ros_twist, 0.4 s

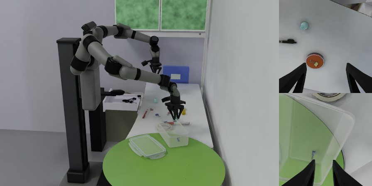R 541 -238 116, 8 -9 -99, 80 60 1, 26. L 395 369 196, 1 0 -100, -33 94 0, 60. Camera 472 -1758 815, -9 94 -34, 100 9 0

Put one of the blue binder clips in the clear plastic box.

right_twist: {linear: {x: -0.073, y: 0.242, z: -0.018}, angular: {x: 0.12, y: 0.11, z: 0.32}}
right_gripper: {position: 0.039}
left_twist: {linear: {x: 0.000, y: 0.000, z: 0.000}, angular: {x: 0.00, y: 0.00, z: 0.00}}
left_gripper: {position: 0.060}
